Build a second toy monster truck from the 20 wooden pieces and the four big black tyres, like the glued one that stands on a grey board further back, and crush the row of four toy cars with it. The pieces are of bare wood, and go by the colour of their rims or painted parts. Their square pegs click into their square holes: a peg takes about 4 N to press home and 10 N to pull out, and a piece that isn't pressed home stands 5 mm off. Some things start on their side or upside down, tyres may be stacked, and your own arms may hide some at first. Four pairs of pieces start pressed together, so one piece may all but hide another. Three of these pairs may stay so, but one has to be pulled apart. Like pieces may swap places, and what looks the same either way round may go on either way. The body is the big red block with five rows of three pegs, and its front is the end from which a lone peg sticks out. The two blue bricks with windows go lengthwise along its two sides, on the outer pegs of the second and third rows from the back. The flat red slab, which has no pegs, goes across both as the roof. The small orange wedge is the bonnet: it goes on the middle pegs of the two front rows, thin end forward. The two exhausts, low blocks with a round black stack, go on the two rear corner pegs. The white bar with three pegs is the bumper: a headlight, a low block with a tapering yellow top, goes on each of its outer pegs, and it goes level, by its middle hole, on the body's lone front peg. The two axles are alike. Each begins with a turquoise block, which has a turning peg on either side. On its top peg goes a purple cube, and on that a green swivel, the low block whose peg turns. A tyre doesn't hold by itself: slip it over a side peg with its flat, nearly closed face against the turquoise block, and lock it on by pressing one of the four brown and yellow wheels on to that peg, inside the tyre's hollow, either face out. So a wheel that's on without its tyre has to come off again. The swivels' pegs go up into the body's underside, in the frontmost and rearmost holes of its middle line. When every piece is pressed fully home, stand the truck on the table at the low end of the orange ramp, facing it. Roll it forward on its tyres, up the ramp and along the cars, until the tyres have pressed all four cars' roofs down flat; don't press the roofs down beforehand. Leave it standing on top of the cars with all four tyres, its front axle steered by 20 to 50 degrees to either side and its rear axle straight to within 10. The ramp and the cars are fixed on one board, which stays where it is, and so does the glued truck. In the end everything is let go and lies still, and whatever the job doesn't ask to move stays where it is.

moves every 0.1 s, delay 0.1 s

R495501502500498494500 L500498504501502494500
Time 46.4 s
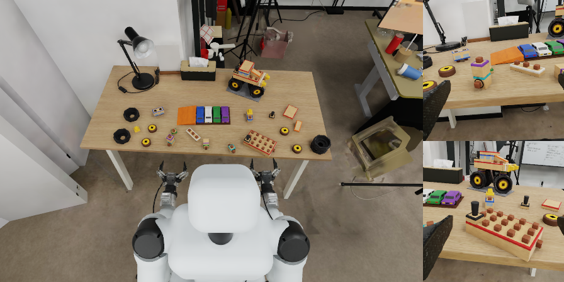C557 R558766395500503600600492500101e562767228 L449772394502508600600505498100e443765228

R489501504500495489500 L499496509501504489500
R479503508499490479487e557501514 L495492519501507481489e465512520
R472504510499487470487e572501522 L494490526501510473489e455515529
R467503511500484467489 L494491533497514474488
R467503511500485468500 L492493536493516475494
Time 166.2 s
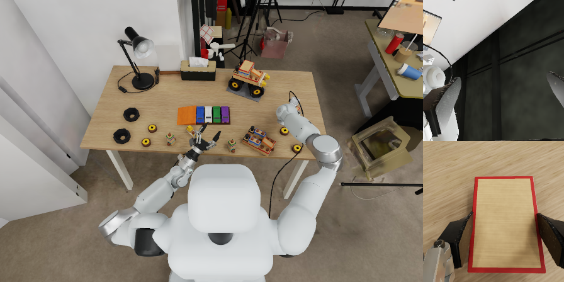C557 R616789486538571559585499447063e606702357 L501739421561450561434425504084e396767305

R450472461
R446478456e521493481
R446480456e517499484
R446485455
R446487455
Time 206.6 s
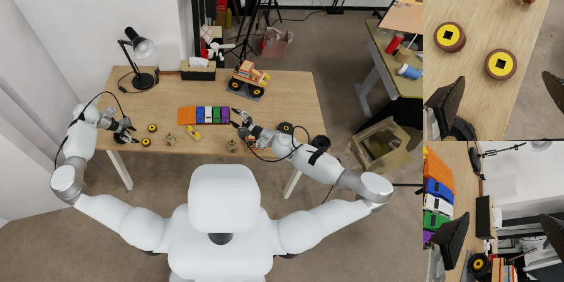C557 R517738436431516570500403523073e635706322 L397777430546587518535500406076e373705328

R488519477509482472500
R491518480508484474491
R495516484508487477491e497497505
R499519485508488477493e498499505
R499519484508487476500 Le501491502
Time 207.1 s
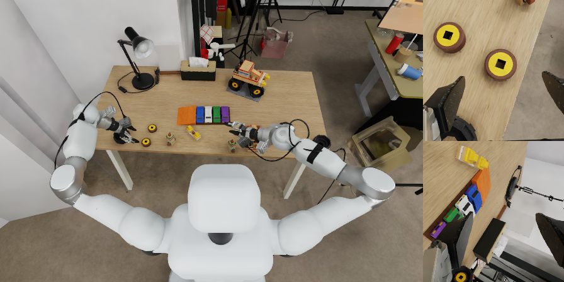C557 R513750425427543553450413501065e633701325 L397777430547587518535501406076e373705328

R501518486508488477500 Le501490502
R503517488508490478500 L498501499
R506518490508491479500
R506516491507491481500
R508516493506492482500
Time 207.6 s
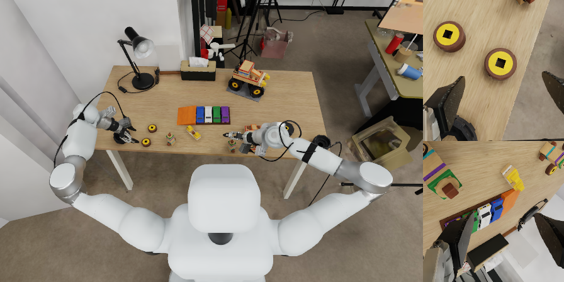C557 R516760420440564548421443478064e631698329 L397777430547587518535501406076e373703328

R508515494506493483500
R509514494506494483495e496500507
R510515494506493483495e495501508 Le501492502
R508514494507493483495 Le501492502
R509515495506494483500
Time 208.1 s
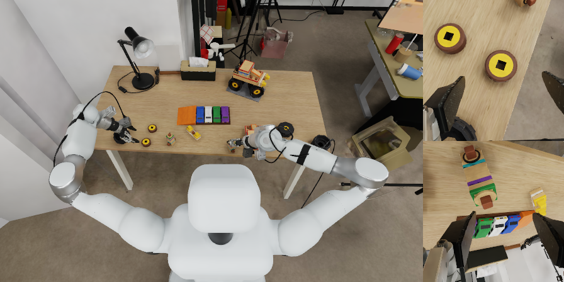C557 R522769418457575550411474463060e629696333 L397777431547586518535501406076e373701328

R509516493506493483500
R511515495506493483500
R505509495503496490500
R499502497
hold
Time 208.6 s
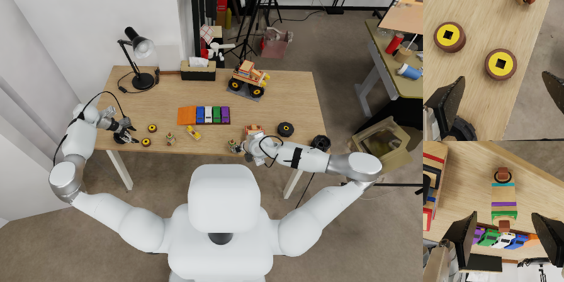C557 R526776416472580554411500454058e625695338 L397777430547587518535501406076e373701328

hold
hold
R498504501501500501500
R498509503502500502500
R497521503504499503500
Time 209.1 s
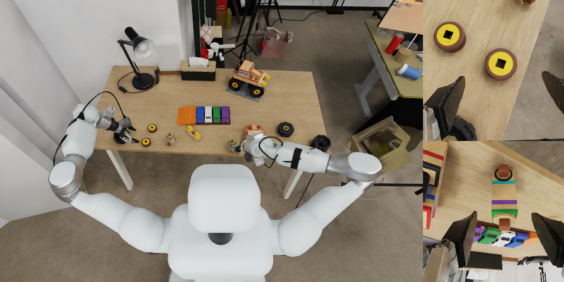C557 R526776416471578555411500454058e625696338 L397777430547587518535501406076e373700328

R497529506506499503500
R497534504504500503500
R496532506504500503500
R495526509502500502500
R495523510
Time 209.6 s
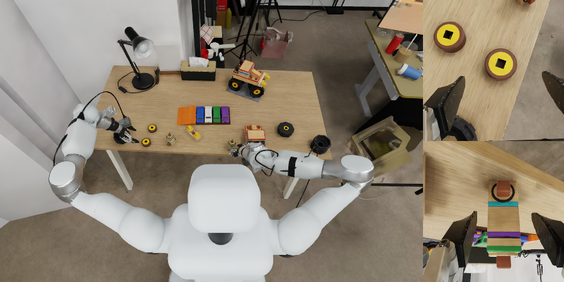C557 R523789420466571562412500452058e625703339 L397777430547587518535501406076e373700328

R496514512
R497511509
R499506505500500500461
R500503501500500500461
R501501500500500500471
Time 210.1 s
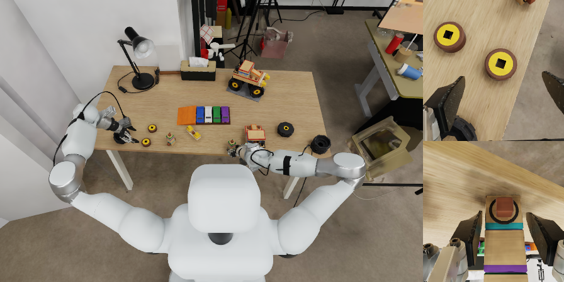C557 R521794424466571562412500452039e621705343 L397777430547587518535501406076e373700328

R501501500500500500488
R501501500500500500488
R501501500500501500488
hold
hold
hold
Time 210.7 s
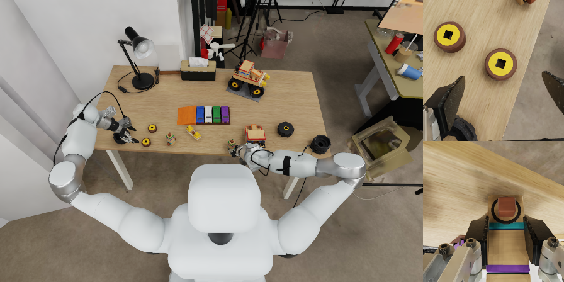C557 R521794424466570563412500453031e622705342 L397777430547587518535501406076e373700328

hold
R500494499
R500488499
R497480491492504508490
R495473484485509515490
R494476481482513519490
R492485478480514522490
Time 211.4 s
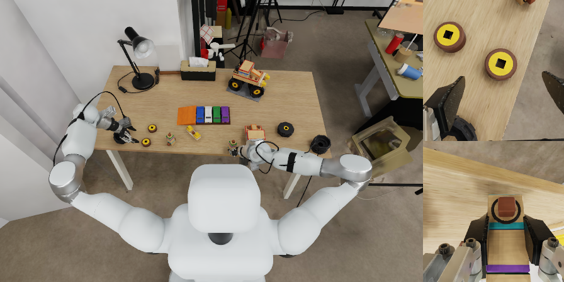C557 R520789418462576553409480463031e625704339 L397777430547587518535501406076e373700328

R494488482480516523490
R497488488480518523490
R498485498482519523490e511512481
R500485503483520523490e510513481
R502483510485522524490
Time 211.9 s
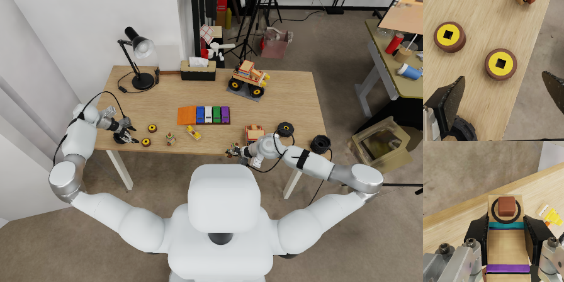C557 R516783409443573538423436507031e631707329 L397777430547587518535501406076e373700328

R505482515486524523490
R512480520487525522490
R516478523487525522490
R524478529488526521490
R528477533489527520490
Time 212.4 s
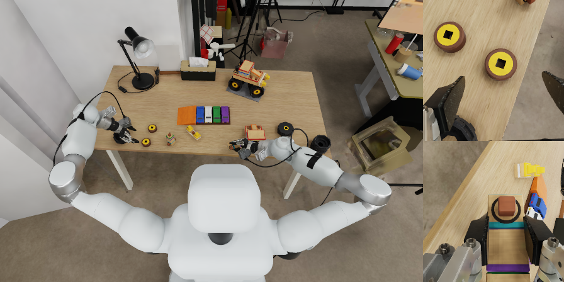C557 R520773417434557548469421552031e635710320 L397777430547587518535501406076e373700328

R535478534490528519490
R538479533490529519490e506506482
R545484530490529518490e506506481
R548488527490529518490
R554493525490529516490
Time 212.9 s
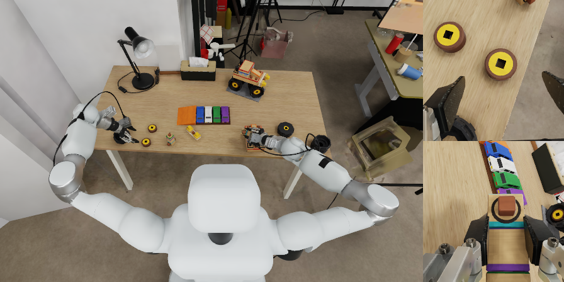C557 R539764433446547570530434569031e638712312 L397777430547587518535501406076e373700328

R556496522490529515490
R555499517490527514490
R551502511491525513490
R548505506491523511490
R544508502491521510490
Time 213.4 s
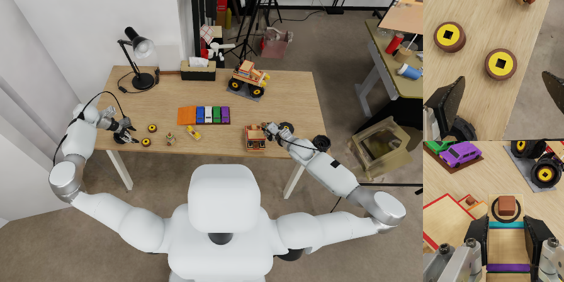C557 R566764441471551581576461552031e640711305 L397777430547587518535501406076e373700328

R539508500492519510490
R537509497492518509490
R535510495492517508490
R533510494493516507490
R533510493493516507490
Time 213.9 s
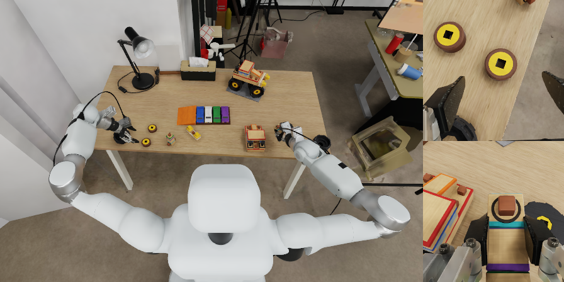C557 R585771439488561579595484527031e641710301 L397777430547587518535501406076e373700328

R533511492492516508490
R533511493492515508490
R534511493492515507490
R522504497496509504490
R508498501
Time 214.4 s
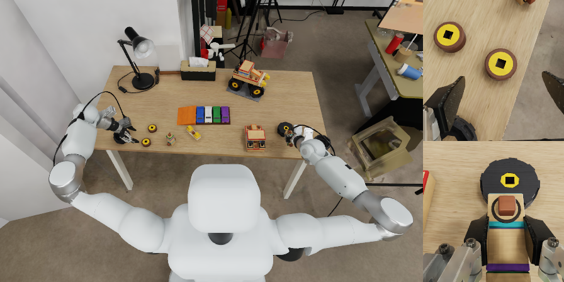C557 R600778435499571571600500502031e641709299 L397777430547587518535501406076e373700328

R501497501
R501497501
R501497501
R501497501
R501498501
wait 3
R500500505
R500501510
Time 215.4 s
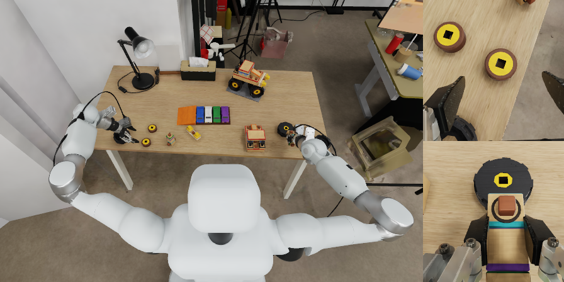C557 R601777435499571571600501501031e641709299 L397777430547587518535501406076e373700328

R500502519
R500504526
R501504530
R502504531499501499490
R502505526
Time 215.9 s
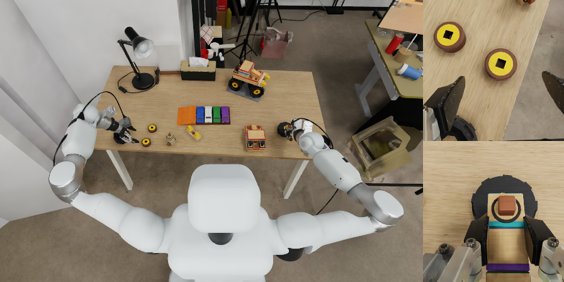C557 R601779446499571571600500501031e639713308 L397777430547587518535501406076e373700328

R501506522
R502505511
R501503504
R500502500
R499502500
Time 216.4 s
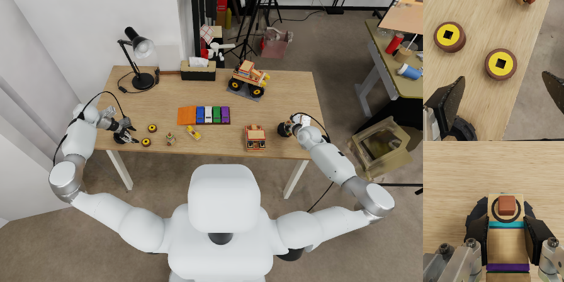C557 R602780453500571571600500500031e637715314 L397777430547587518535501406076e373700328

R499502500
R499502500
hold
R499503500
R499504500
R499505501
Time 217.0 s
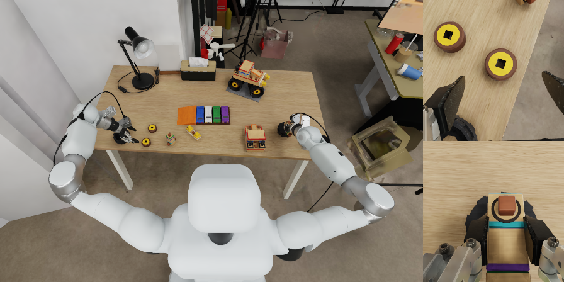C557 R602781453500571570600500500031e636715315 L397777430547587518535501406076e373700328

R500505501
R500505500
R500505500e501493502
R500505500e500492502
R501504500
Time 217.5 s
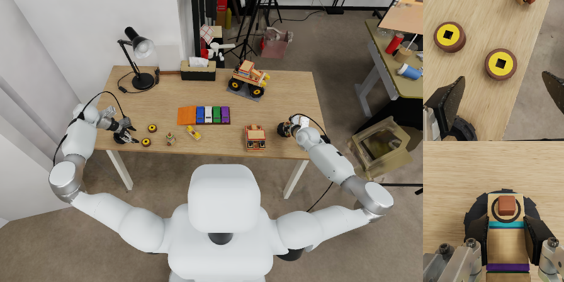C557 R601783453500571570600500500031e636715315 L397777430547587518535501406076e373700328

R501506499
R501507498
R501509497498500500490
R501510497
R501510496
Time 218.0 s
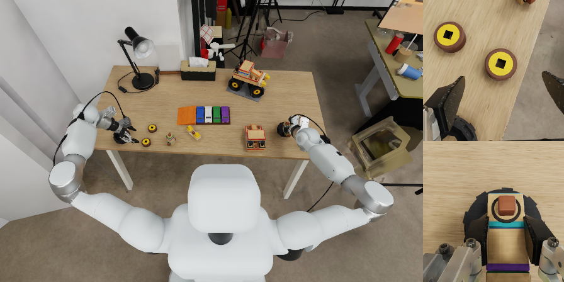C557 R601784454500571570600500500031e636714316 L397777430547587518535501406076e373700328

R501510495e500494501
R500511495e500494502
R500500500500500500490
hold
hold
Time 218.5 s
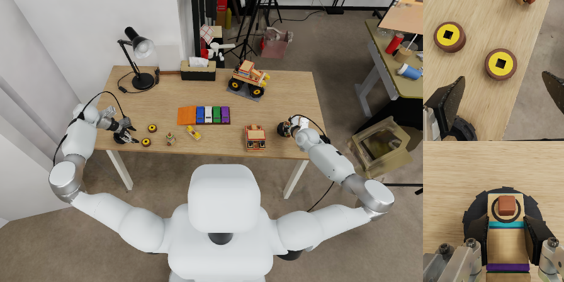C557 R601784454500571571600500500031e636712316 L397777430547587518535501406076e373700328

R500502499
R500497499
R500492499
R494478501
R489465504502500501490
R469458510504498502490
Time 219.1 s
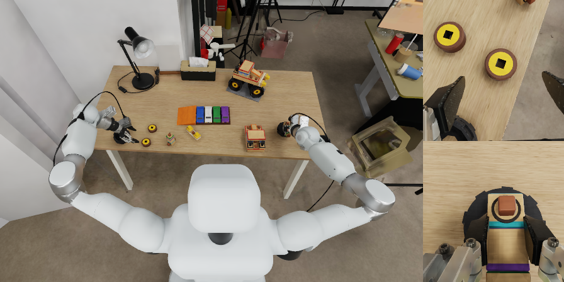C557 R600781453500572570600500500031e636712317 L397777430547587518535501406076e373700328

R453460512503498503490
R439464512503497504490
R438465511504497503490
R438473507503498503490
R434478505502498503490
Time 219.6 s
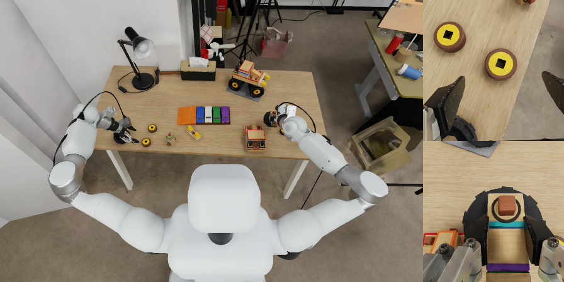C557 R576764458495569572600505502031e632711326 L397777430547587518535501406076e373700328

R433485500502498503490
R434489497502498502490
R435498490500498501490e476502531
R435504486499499500490
R443518481499500497490
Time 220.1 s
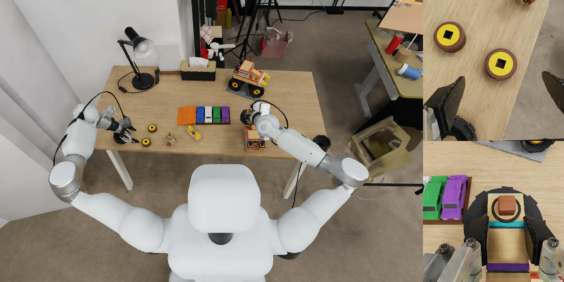C557 R543761456492568573600508504031e621714342 L397777430547587518535501406076e373700328

R449528477498500497490
R462540475497501496490
R471544476498501495490
R482542483498501497490e484526506
R489537490e489524501
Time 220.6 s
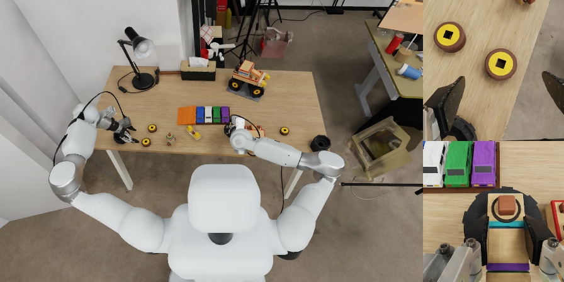C557 R523777446498571571600501502031e609720352 L397777430547587518535501406076e373700328

R498525497
R500517499
R500507500
hold
hold
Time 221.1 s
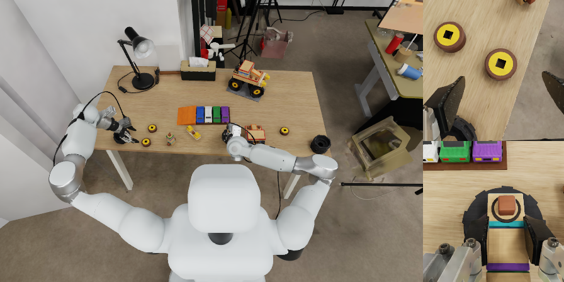C557 R522787444499572570600500502031e606727352 L397777430547587518535501406076e373701328

hold
L502506500500498498500
L504512501501496496500
L506524499502493493500
L509530500504491491500
L511531499502494494500
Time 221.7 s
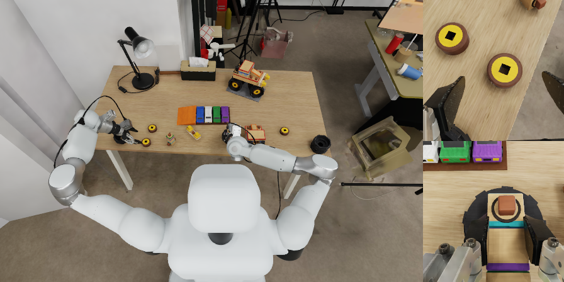C557 R522787444499571570600501502031e606727352 L399783432551582525543501409076e372703326

L513527500500498497500
L514517504
L510512504
L504505503500500500462
L500502501500500500462
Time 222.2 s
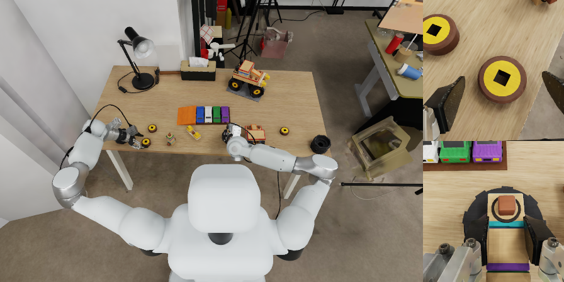C557 R522787444498571570600501502031e606727352 L404793433554580527545500411071e372707326

L498500500501499500473
L499500500501499500488
L500500499500500500488
L501500500500500500488
hold
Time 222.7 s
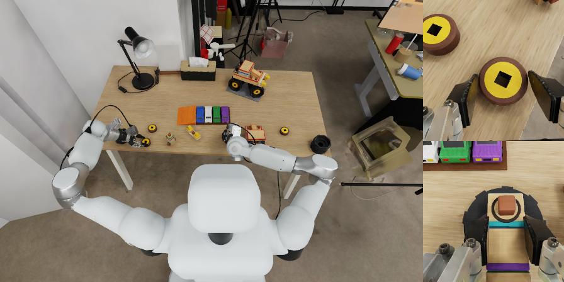C557 R522787444498571570600501502031e606727352 L404793433554579528546501411051e372707325

hold
hold
hold
R500500500500500499517 L499486502
R500500500500500499517 L500473503500499500490
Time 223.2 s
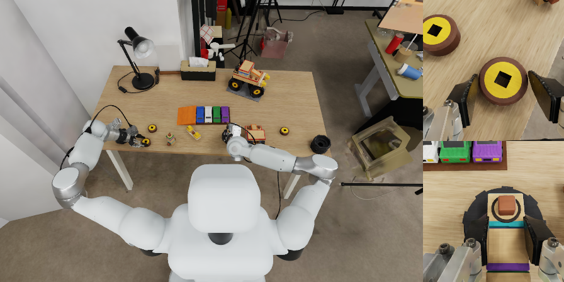C557 R522787444499571570600500502032e606727352 L404793433554580528546500411051e372707326

R500501500500500499514 L501470525501489500490
R500500500500500500505 L502476543501481500490
R500497497 L506482545501481500490
R500493493 L506485543501482500490
R497481487500499500500 L504491524500490500490
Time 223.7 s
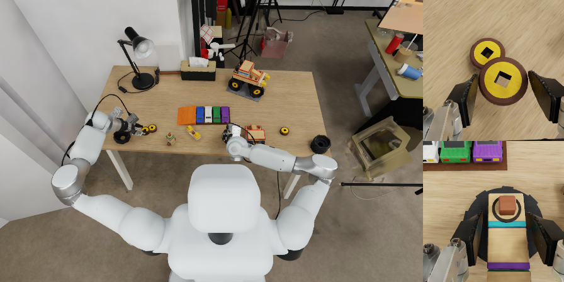C557 R522786443499571570600500502047e606726352 L403783448544580541568501427051e373705327

R495471483500498500500 L504495507
R480459489501491500500 L499497501
R468454497501485500500 L499498501
R459457503501482501505 L499498501
R454465504501480501505 L499498501
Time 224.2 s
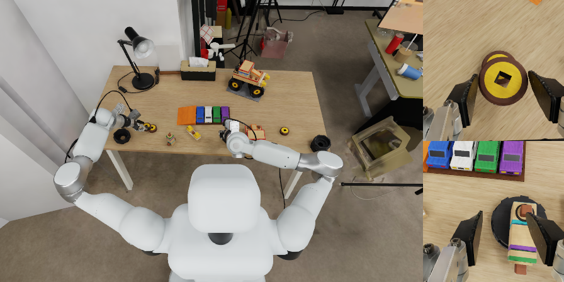C557 R512770438489572569599500517048e607720354 L405782452541580543572501430051e374705330

R450484505501477500505 L499498501
R448497506501476500500
R454518504500479499500e484488513
R460531505500482499500e483489513
R467541505500484499500
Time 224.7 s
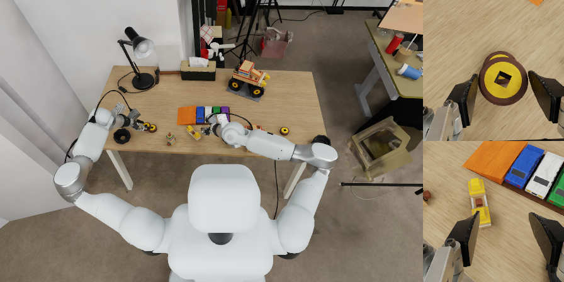C557 R485767440460570559583500555053e601714359 L404781452541580543572501430051e374705330

R471544504500486499500
R486529502499493499500e488499507
R498512501e495494503
R502499503
hold
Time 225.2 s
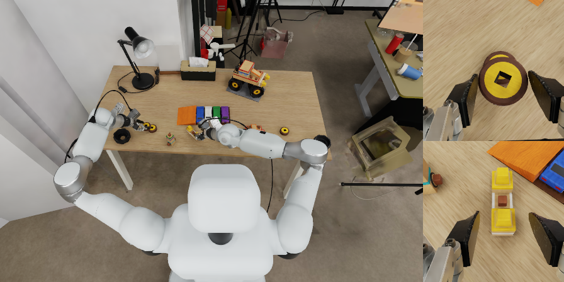C557 R476780441452571552573499568053e595714363 L404781452541580543572501430051e374705330

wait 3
L504502503
L507505507
L513510513
L515514517500501500490
L510514511
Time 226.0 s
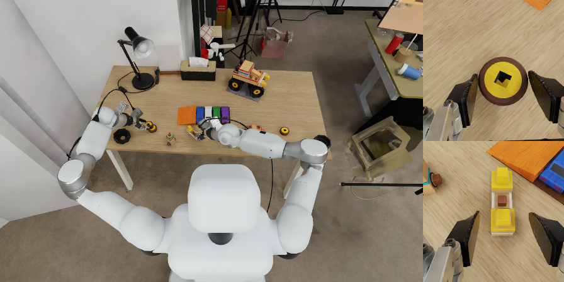C557 R476780441452571552573499568053e595714363 L408783456542580543571501430051e376706333

L502514503
L498512500
L500509500
L501505500
L500503499
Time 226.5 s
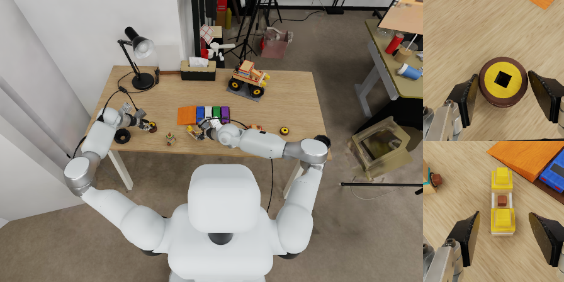C557 R476780441452571552573499568053e595714363 L410788458542580543571501430051e378708336

hold
hold
hold
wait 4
R498505503
R496510505
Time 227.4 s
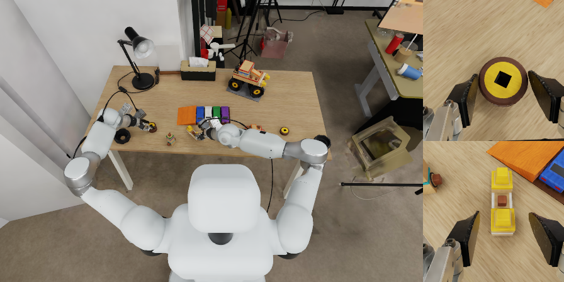C557 R476780441452571552574499568053e595714363 L410789458542580543571501430051e378708336

R492521509
R489528512e481500509
R489528513e479498510
R491523514
R493516512
